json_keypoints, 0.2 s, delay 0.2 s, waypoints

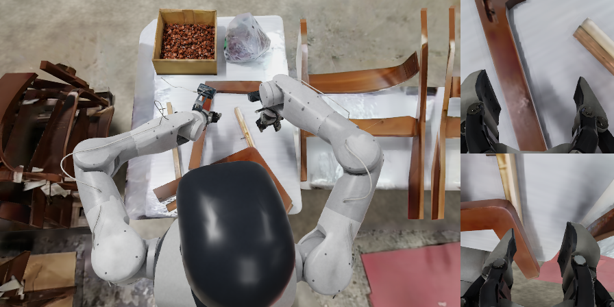R 492 -151 157, 0 0 -100, 35 -94 0, 49. L 595 77 103, 67 -28 -68, -39 -92 0, 86. Camera -15 -1 1140, 37 -1 -93, 2 -100 2
{"right": {"points": [492.3, -150.8, 276.7, 480.1, -118.1, 156.8, 504.5, -183.0, 156.6]}, "left": {"points": [514.1, 110.6, 185.4, 574.2, 27.7, 103.2, 615.3, 125.9, 103.2]}}

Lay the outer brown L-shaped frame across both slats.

{"right": {"points": [491.4, -151.4, 276.8, 480.0, -118.6, 156.8, 504.3, -183.4, 156.8]}, "left": {"points": [556.0, 120.5, 172.2, 626.3, 43.4, 92.6, 657.0, 145.5, 92.2]}}
